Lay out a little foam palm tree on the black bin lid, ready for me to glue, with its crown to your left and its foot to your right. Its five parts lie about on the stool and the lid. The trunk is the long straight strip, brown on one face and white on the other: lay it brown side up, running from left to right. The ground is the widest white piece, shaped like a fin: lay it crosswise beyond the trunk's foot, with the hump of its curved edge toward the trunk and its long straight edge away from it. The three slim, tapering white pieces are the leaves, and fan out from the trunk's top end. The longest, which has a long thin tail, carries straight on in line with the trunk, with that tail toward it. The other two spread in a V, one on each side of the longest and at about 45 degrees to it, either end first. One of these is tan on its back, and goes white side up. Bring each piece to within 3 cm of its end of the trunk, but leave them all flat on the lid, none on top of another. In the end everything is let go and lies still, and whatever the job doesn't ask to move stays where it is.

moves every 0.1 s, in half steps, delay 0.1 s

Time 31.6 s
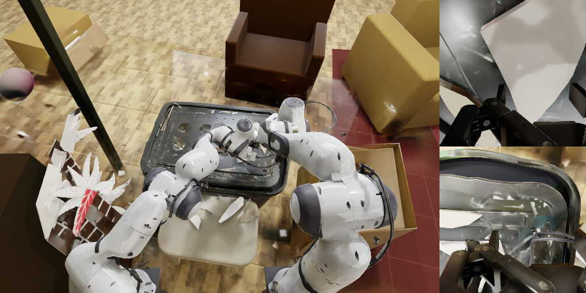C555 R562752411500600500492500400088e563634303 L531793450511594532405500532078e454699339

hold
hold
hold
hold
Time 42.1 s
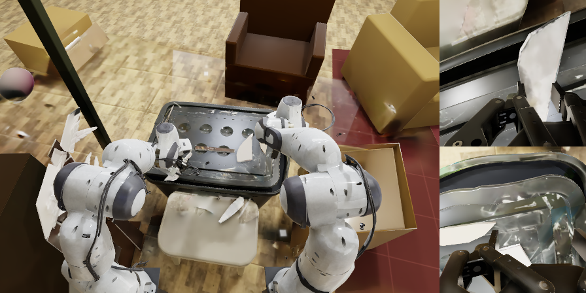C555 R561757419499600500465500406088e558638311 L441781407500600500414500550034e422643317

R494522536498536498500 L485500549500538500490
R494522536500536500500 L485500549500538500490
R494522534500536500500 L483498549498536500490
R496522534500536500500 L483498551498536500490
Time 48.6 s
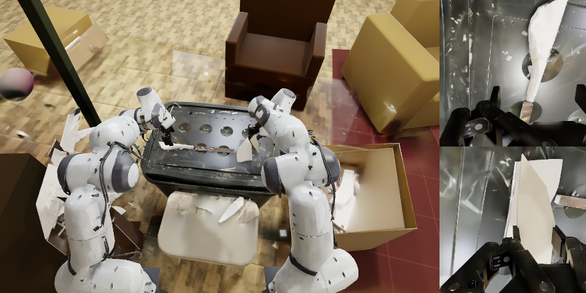C555 R536771448462593499408463488042e553660339 L432769445521598500494501600088e408657336

R454480470510480531490 L531468476496490462500
R453480472512480533490 L527468473496490462500
R454480470514480531490 L525470475496492462500
R454478470514480531490 L525470475496492462500
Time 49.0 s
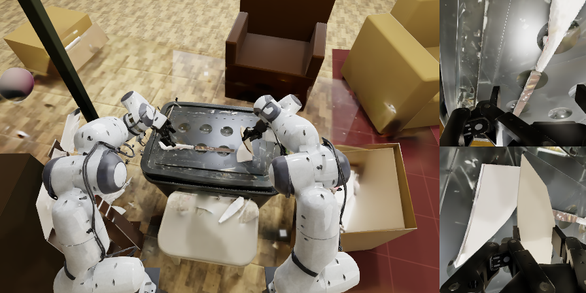C555 R527767442443582499422445471042e558656337 L438763440546589500487507599088e402653332

R454478470514482531490 L527468475494492462500
R455478472516484533490 L525466477494492460500
R455478472516484531490 L525466477494492460500
R454478470518486531490 L525468477492492462500
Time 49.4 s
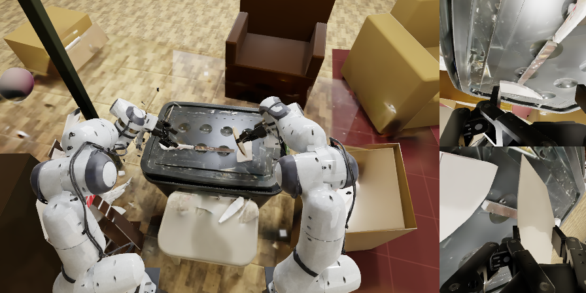C555 R516762436424565499443432453042e562654336 L443756434572570500483517597088e396651330

R451476471518486531490 L527466475492492462500
R454478470518488531490 L525466477492494462500
R455478472520488531490 L525468477492494462500
R455478472522490531490 L527468481492494462500
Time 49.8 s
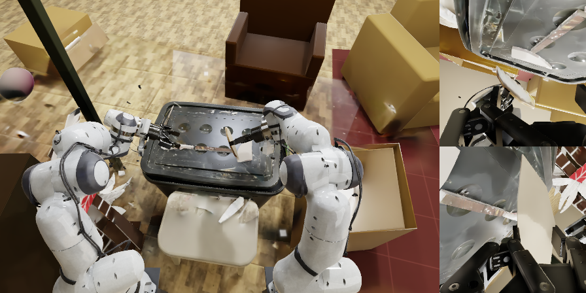C555 R505758430411546499464430438042e565654335 L449750429588548500484529594088e391651329

R455480472520492531490 L529468482492494462500
R455480472520492531490 L529470482492496462500
R453480472522494531490 L529470484492498462500
R455480474522496531490 L531472486490498461500
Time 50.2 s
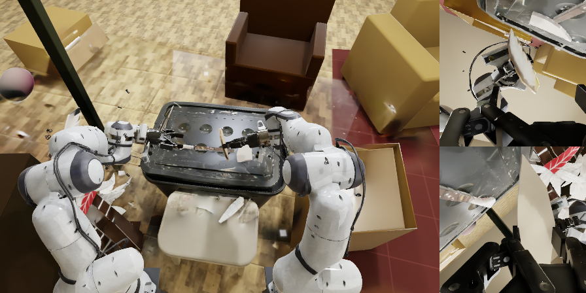C555 R497754425404528499482434427042e567655336 L454744425597525501489538592088e387653330

R459480474522496529490 L535474488492498466500
R463482476519498525490 L533478490493498472500
R473486483513498519490 L526482493495498480500
R479488485509500511490 L522488497499498490500
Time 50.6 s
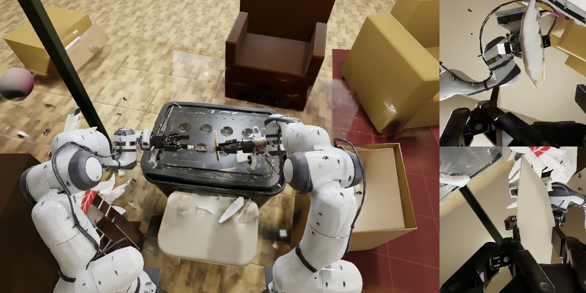C555 R489750420400509499496443418042e568657338 L461740421600503500498546589088e384657333

R483490489506500506490 L520490501
R485492489504500506490 L520492503
R487492489504500504490 L518494503
R490492491504500504490 L514496501
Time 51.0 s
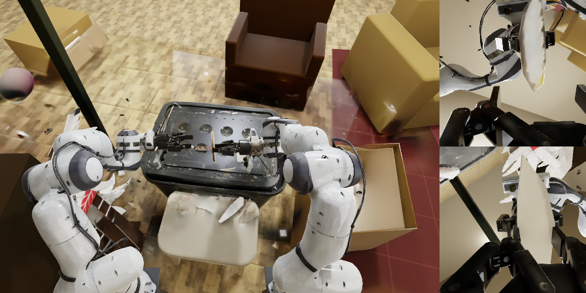C555 R485748418400504499499446416042e568658339 L465739421600501501499547588088e385657333

R488494491504500504490 L514496501
R488494491 L514494501
R490494491502500504490 L514494503
R494496494 L508496502
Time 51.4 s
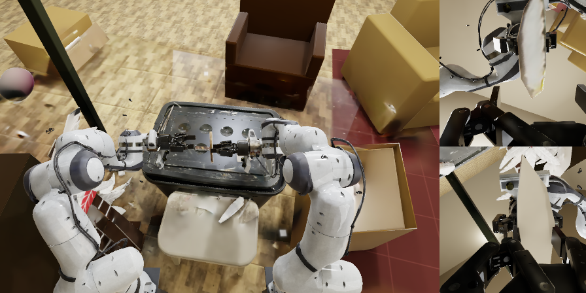C555 R483747417400501499500448415042e568657339 L468739420600501501499547588088e386657334

R498498496 L502496504
L498496504
L498496504
L498496504
L500496502
hold
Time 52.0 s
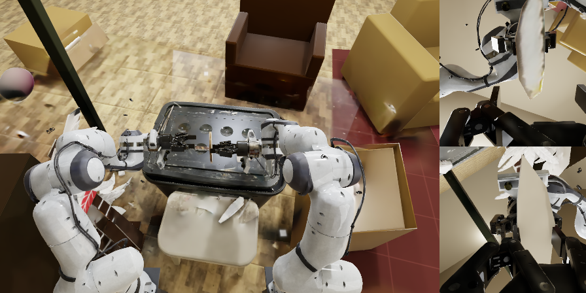C555 R482747416400500499501448415042e568657339 L469739421600501501499547589088e386657334

hold
hold
L514500501500500498477
L530500500500500498477
L544504500500500500481
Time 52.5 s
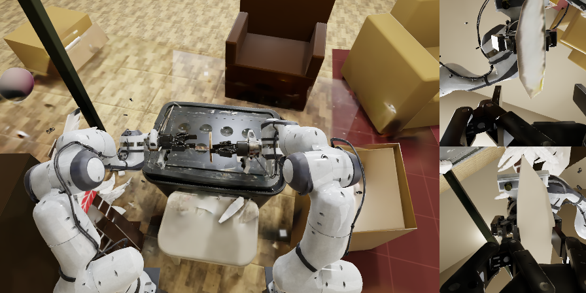C555 R482747416400500499501448415042e568657339 L471738421600500501499546589079e387657334

L542506502498500502490
L534502502
L516502503
L514502503
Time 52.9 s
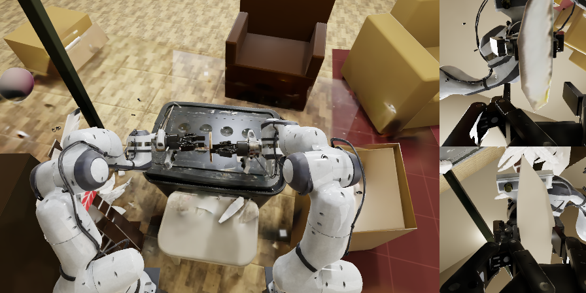C555 R482747416400500499501448415042e568657338 L479738420600500501499547588065e389657335

L516502503
L522502503
L520504503
L514504503
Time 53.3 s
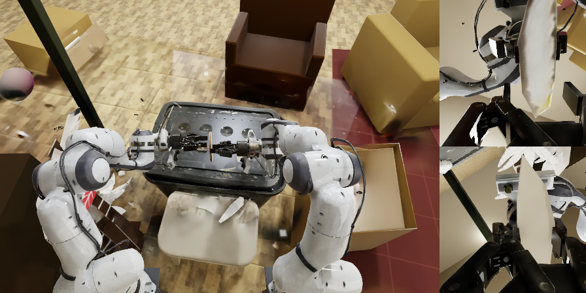C555 R482747416400500499501448415042e568657338 L481738420600500501499547588065e390657335

L514502503
L514502503
L512502503500500500460
L506502502500500500460
